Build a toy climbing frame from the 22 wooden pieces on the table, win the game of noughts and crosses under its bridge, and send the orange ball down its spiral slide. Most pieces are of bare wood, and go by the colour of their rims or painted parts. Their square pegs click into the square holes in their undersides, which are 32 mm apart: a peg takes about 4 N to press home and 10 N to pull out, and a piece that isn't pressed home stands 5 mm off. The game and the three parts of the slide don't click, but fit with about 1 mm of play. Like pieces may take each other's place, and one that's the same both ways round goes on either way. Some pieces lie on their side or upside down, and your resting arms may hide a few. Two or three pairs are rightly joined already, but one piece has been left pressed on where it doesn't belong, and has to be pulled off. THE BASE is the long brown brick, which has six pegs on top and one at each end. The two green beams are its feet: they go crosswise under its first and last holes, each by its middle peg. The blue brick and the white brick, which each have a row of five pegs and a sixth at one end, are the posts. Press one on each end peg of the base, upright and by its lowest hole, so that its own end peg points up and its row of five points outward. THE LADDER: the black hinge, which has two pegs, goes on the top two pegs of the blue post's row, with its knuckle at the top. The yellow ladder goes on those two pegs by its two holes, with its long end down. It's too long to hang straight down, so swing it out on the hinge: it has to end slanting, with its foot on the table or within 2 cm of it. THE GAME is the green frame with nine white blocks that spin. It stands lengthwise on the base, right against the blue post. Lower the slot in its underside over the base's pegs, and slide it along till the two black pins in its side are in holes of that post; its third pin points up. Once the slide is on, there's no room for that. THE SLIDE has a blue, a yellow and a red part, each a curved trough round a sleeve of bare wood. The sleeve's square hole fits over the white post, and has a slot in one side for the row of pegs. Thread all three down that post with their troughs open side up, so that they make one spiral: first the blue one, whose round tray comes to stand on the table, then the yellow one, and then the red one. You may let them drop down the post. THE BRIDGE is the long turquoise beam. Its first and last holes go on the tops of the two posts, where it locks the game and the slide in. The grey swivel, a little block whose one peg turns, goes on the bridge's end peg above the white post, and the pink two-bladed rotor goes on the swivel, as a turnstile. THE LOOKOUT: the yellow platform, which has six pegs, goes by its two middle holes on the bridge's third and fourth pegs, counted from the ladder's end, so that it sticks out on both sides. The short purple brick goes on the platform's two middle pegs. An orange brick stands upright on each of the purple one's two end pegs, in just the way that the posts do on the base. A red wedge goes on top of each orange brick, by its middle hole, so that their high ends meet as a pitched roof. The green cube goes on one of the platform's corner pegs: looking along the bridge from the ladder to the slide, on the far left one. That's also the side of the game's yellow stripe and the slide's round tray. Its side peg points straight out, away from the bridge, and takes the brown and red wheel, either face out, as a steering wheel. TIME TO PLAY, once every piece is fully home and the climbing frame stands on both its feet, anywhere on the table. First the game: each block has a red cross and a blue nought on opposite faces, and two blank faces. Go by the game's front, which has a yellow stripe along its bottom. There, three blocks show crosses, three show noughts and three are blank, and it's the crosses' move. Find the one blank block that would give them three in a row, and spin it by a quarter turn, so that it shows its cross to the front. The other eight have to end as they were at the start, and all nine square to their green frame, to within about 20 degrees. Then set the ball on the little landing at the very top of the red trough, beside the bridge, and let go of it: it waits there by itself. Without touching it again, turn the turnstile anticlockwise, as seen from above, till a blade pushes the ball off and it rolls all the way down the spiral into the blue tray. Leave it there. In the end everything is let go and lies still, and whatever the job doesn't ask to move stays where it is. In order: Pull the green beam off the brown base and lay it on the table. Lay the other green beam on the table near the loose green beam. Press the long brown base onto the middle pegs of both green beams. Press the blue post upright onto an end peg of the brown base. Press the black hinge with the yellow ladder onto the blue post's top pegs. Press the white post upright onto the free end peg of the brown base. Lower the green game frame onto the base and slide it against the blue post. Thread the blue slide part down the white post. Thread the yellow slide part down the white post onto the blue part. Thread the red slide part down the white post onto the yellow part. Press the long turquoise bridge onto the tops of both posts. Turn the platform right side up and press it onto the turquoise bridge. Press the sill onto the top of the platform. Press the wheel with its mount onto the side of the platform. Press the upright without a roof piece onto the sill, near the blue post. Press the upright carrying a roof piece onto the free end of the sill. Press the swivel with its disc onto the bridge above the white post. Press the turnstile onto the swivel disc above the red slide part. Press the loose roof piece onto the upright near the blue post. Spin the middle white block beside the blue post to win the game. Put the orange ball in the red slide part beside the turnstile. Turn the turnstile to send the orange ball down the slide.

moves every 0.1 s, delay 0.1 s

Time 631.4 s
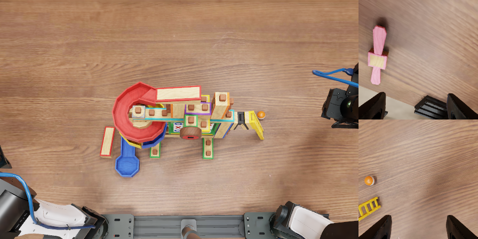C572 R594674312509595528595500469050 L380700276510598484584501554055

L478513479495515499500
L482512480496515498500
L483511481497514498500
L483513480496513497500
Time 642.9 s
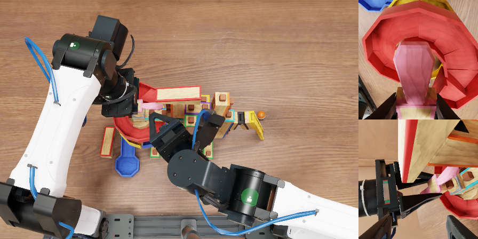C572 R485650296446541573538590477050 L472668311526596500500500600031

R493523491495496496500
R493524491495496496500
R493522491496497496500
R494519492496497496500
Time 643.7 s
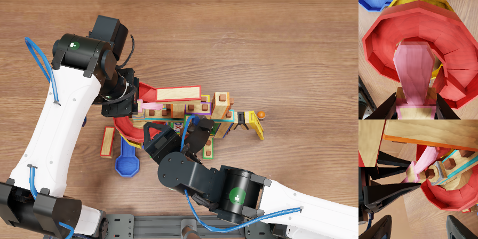C572 R483658294445549568544586474050 L472668311526596500500500600031

R496514494497498498500
R497511495498498498500
R498508495
R498507496
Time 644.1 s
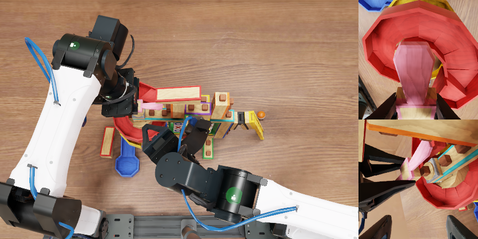C572 R482660294445550567546585474050 L472668311526596500500500600031

R499507496
R499507496
R499506496
R499504497
R500502499
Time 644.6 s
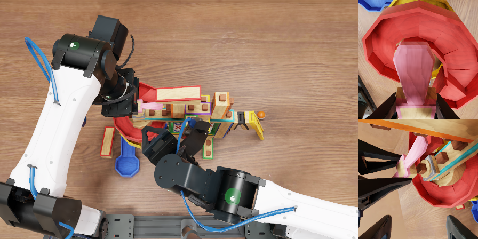C572 R482662293445551566547584474050 L472668311526596500500500600031

hold
hold
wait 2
L500503500500498500490
L501506499500495501490
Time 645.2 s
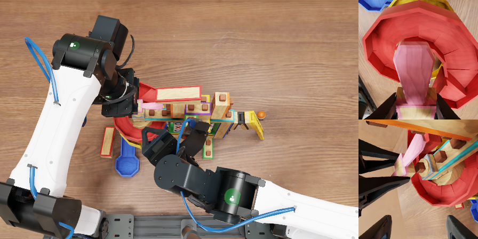C572 R482662292445552566547584473050 L472668311526596500500500600031

L502508498500494501490
L500506498499495501490
L498503499499496501490
L498501500
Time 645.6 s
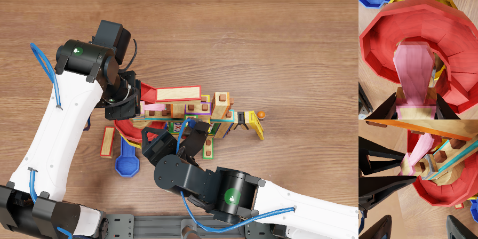C572 R482662292445552566547584473050 L473670310527596501496500600031

hold
L498500501
L498500501
hold
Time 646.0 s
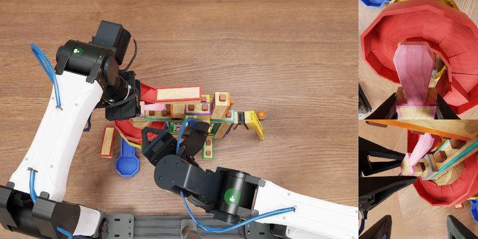C572 R482662292445552566547584473050 L473670310527596501494500600031

hold
L498501501
L498502502500501501490
L499502502
L499502501
L500502501
L500502501
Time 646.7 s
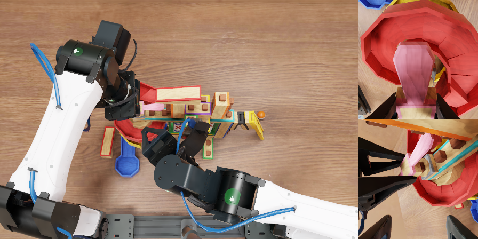C572 R482662292445552566547584473050 L473670310526597502494500600031

L500502501
L500502501
hold
hold
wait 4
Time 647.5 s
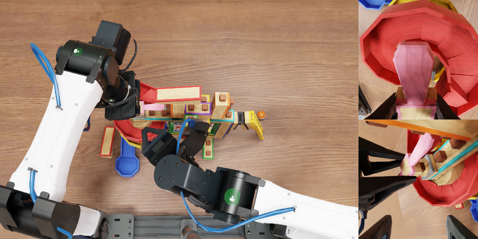C572 R482662292445552566547584473050 L473670311526597502495500600031

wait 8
L501500500
hold
hold
hold
hold
hold
hold
hold
L500500500
L500501500
hold
hold
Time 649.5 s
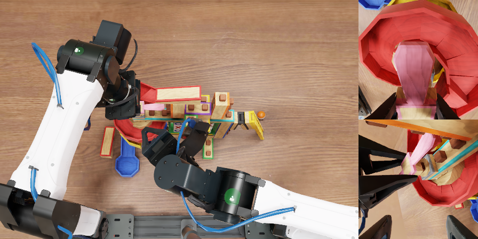C572 R482662292445552566547584473050 L473670311526597501495500600031

L500502499
hold
hold
hold
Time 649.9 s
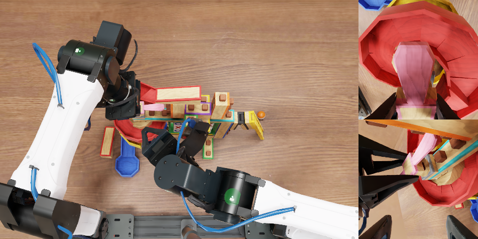C572 R482662292445552566547584473050 L473671311526597501495500600031

L500501500
L501501500
L501503499
L501505499
L500503499
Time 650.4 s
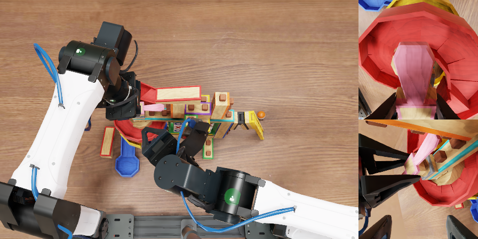C572 R482662292445552566547584473050 L473672311525597501495500600031

L500501499
hold
hold
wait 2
L497509498499500502490
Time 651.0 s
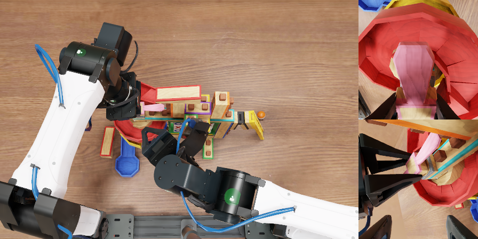C572 R482662292445552566547584473050 L473673311525597501495500600031

L495517498497500504490
L493520497495500506490
L490523496493500508490
L489524496492500508490
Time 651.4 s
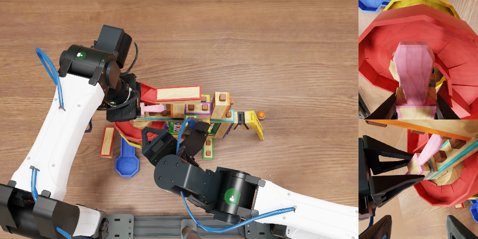C572 R482662292445552566547584473050 L473674311526597502495499600031

L489525496491500509490
L489524496492500509490
L489524497492500509490
L494514499495500505490
L498504501499500502490
L500500502500500500490
L502494503502500499490
L502497502501501499490
L501501501500501500490
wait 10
L501501501500500500514
L501501501500500500510
L501501501500500500508
hold
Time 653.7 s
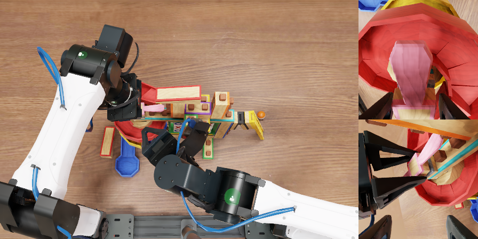C572 R482662292445552566547584473050 L473674311526597502495499600041

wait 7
R503476498503499505500 L495486500
R506452496507497509500 L491473501
R510439495509496512500 L489467500505503500500
R510436495510496511500 L487471500510507500500
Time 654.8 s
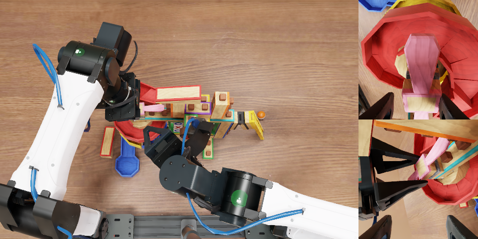C572 R483659292443549566544586474050 L472671310525597500495501600040

R509440495510495509500 L485476493511509501500
R505456496507496506500 L487477494511508501500
R509457496508496506500 L487484493511509502500
R513455497509497506500 L486493493510510503500
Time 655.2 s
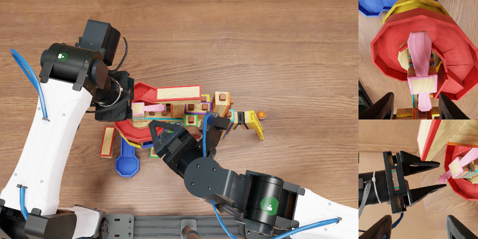C572 R486642291436536568535592483050 L469664309526596508503491600040

R517448497510497507500 L485498491510512503500
R513454497509497506500 L487498494508510503500
R518459503510499502500 L488498494509510503500
R524463508511501498500 L488498494510511504500
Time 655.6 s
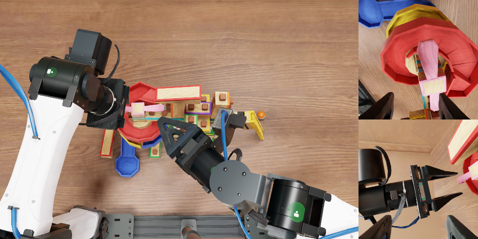C572 R491631289432527568529595491050 L466664306525596512513484598040

R530459511514501496500 L486498491511512505500
R523462508512500498500 L488496494509510504500
R524473513512501492500 L487498493511512505500
R527484520512503486500 L485501492513514506500
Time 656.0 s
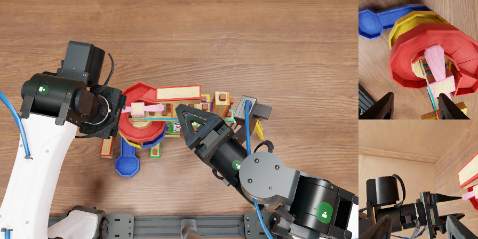C572 R499623293435523573532595499050 L464664303524595518525476594040

R522488518510503487500 L486500491511512506500
R517494519508502486500 L486499491511513507500
R515502523506503483500 L485502491512515508500
R511503521504502485500 L487503492510513508500
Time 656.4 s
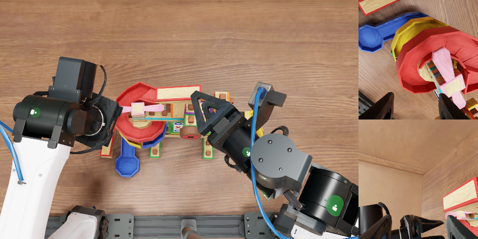C572 R506624299442526577544590503050 L461664300523594525536468588040

R514504521504502484500 L487502492511513508500
R519506523503502483500 L486503493512514509500
R519502521503502485500 L487504493510512509500
R520503521502502484500 L487504493511513510500
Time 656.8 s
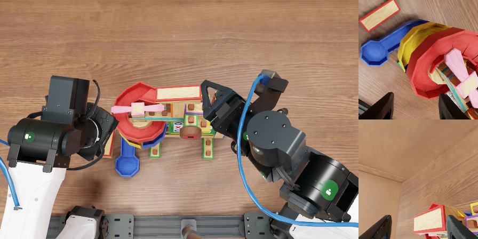C572 R513631308454537581562578499050 L458667297520592533551461577040

R522505522501502483500 L487506494511513510500
R522505521501502484500 L487506493510512510500
R524505520500501484500 L487506494510513511515
R527506519499501484500 L487508495511513512515
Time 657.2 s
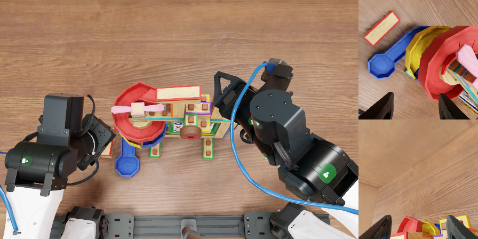C572 R521637315466546582575566493050 L455669294518590540563458565044

R526504518499501485500 L488508495510512511508
R526505516498500485500 L488509496509512512500
R529506516497500485500 L488510497509512512500
R529506515497500486500 L489511498509512512500
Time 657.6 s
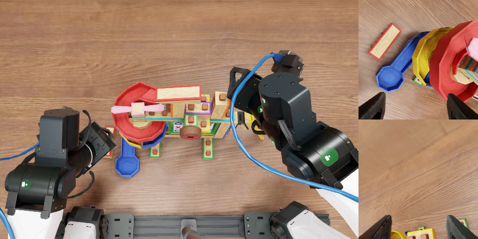C572 R532643321479556580584552486050 L452672292515586548574458552055

R530507514496499486500 L489512498509512513500
R532508512494499486500 L489512498509512513500
R533508511494499486500 L489512498509511513500
R533507509494498487500 L489513500509511514500
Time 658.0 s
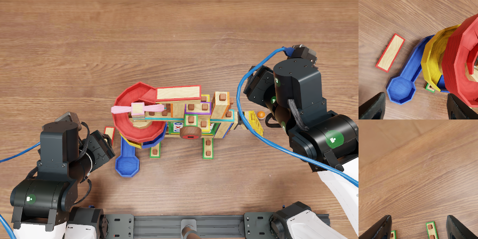C572 R544650325491565575590537478050 L450677291512583555584462539055

R535507507493498488500 L490514501509511514500
R535507507492498489500 L490516501508511514500
R535507505492498490500 L490520503508511514500
R535507503491497491500 L491523505508511514500
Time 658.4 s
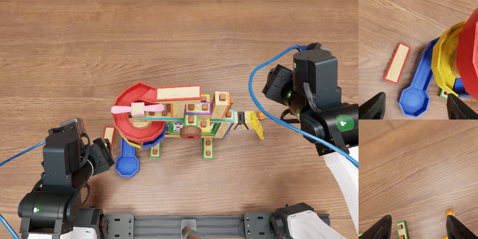C572 R557656326502574567593523472050 L448683292509579561592469526055

R535507501491497491500 L491525506507511515500
R534507499491496493500 L493529506507512514500
R534507496490496494500 L494533507507513514500
R534507495490496495500 L496535507506513513500
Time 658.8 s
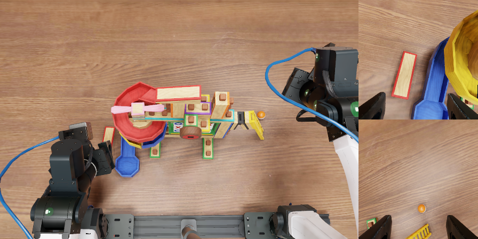C572 R571662324510583556594511467050 L446693294506574567597480513055

R532508493490496496500 L497534505505512513500
R531510491489496497500 L497532503505512512500
R528510490490495499500 L497529502505510511500
R520505495494495499500 L497519501503508509500
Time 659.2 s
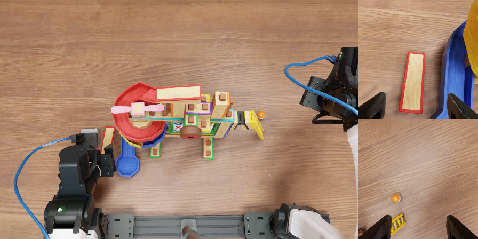C572 R581668320513589544594503465050 L445704296505571570600490503055

R515502495495495500500 L499512503502506506500
R513502494495495501500 L499506507502503503500
R513503494495497502500 L500507506
R511501497497497501500 L500508504
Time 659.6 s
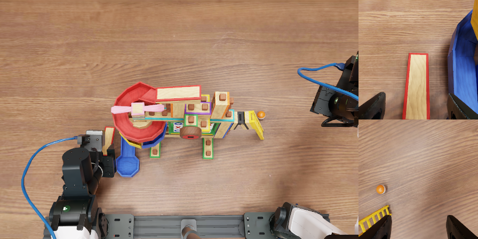C572 R589672315513593534594500466050 L445709298504569573600498496055

R509499498498497501500 L500506503
R508499499498497501500 L500505503
R507499499498497501500 L500505502
R506499500498497501500 L500504502
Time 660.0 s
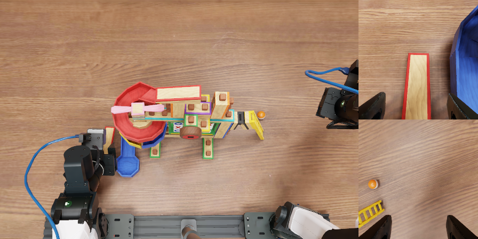C572 R592674313512595530594499467050 L445711299504569572600498496055

R506498500 L500504503499501501500
R507498500499498501500 L500503503
R505497501 L499503501
R503496503
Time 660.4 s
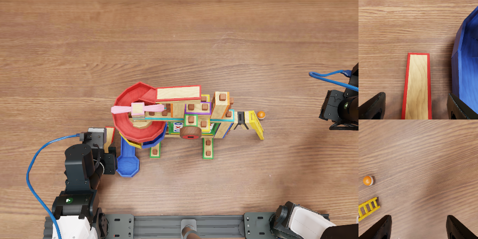C572 R594675311511596527595498468050 L445713300504570571600498496055

R501495504
R501495504
R501494504
R501494504
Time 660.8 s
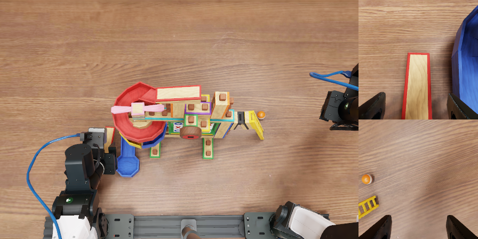C572 R594675311511596527595498468050 L445713300504570571600498496055

R501495504
R501497503
R500499502
R500499501
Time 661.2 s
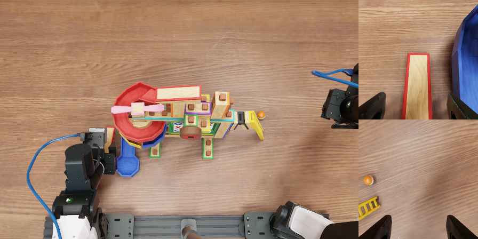C572 R594674312510596528595499469050 L445713300504570571600499495055

hold
hold
hold
L501508507
L502515513
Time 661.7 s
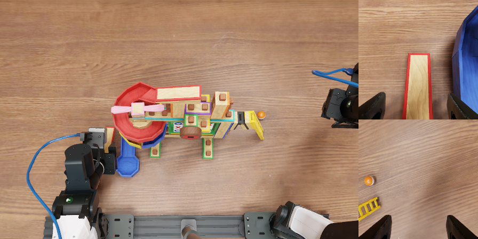C572 R594674312510595528595499469050 L445712301504569572600499495055

L502518507497500500500
L502519504496500500500
L501512507
L501511508
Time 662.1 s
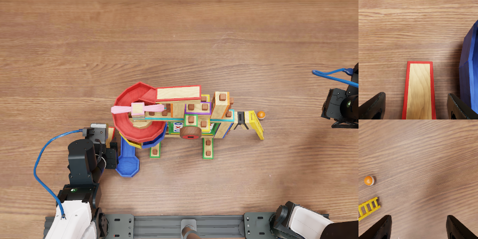C572 R594674312510596528595499469050 L444717305504569572600499495055

L502509503
L502506503
L502504505
L501505506
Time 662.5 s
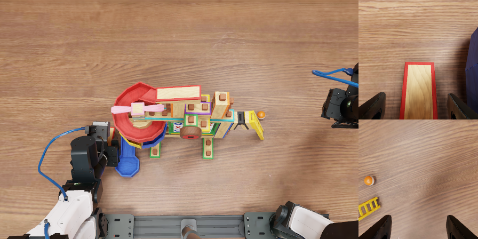C572 R594674312510596528595499469050 L445721306504570571600499495055

L501506505
L501506506
L501503505
L501501503
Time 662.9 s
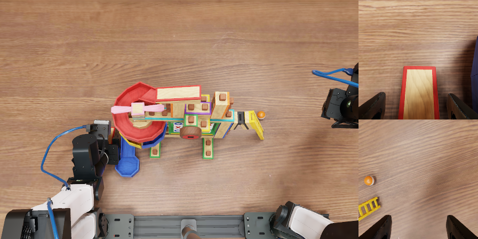C572 R594674312510596528595499469050 L445723308505571570600499495055

L501497504
L501497504
L501497504
L501497504
L501497504
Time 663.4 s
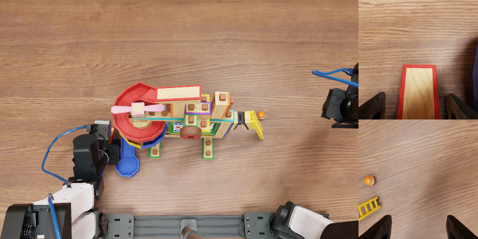C572 R594674312510596528595499469050 L445724308504571570600499495055

L501497504
L501498504
L501498503
L501498503
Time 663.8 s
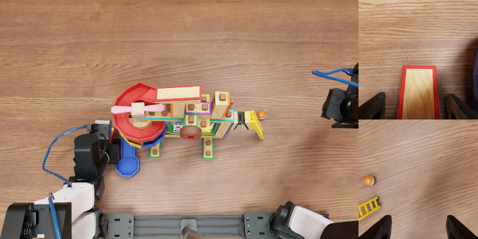C572 R594674312510596528595499469050 L445724308503571570600500496055

L501497503501500499460
L501497502501501499460
L501499501500501499466
L500500500500501500470
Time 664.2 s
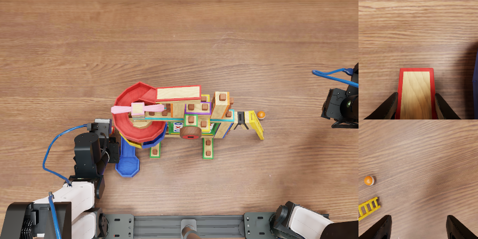C572 R594674312510596528595499469050 L445723309504571570600499496031

L500499500500501500470
L500500500500500500470
hold
hold
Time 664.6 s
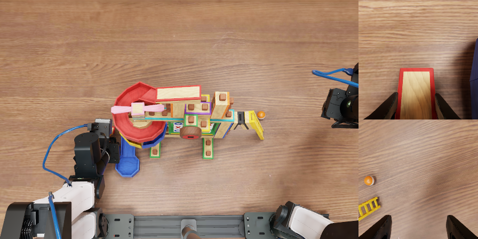C572 R594674312510596528595499469050 L445723309504571570600499495031

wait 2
R487494498506499499500 L500487503502500500490
R473488497511498497500 L500475505503500500490
R465485494515498496500 L499465510506500500490
R462487490516500498500 L491462516509497503490
R464491488516501500500 L483466515510494506490
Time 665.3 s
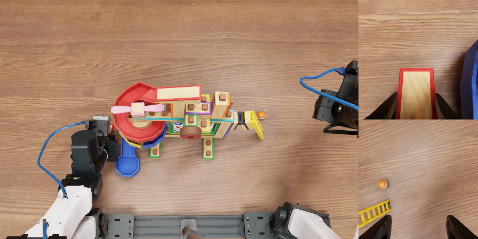C572 R586668312511590542597500475050 L445716310505569572600499495031

R473496489511502501500 L481476511507493507490
R477498489511502503500 L477475511508491509490
R477499490511502504500 L474471513510489511490
R476500488511501505500 L473468514511489511490
